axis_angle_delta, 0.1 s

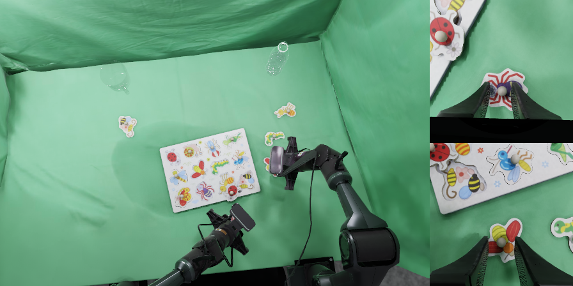R 353 -216 37, 8 41 -91, 98 -20 0, 26. L 180 -56 22, 21 -27 -94, -80 -61 0, 28. Camera 251 -7 1037, 19 -2 -98, -10 -100 0

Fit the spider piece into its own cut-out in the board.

right position: 0.0 0.0 0.0; gripper: 2.7
left position: 0.0 0.1 -0.8; rotation: -0.28 0.08 0.96 0.4; gripper: 2.8
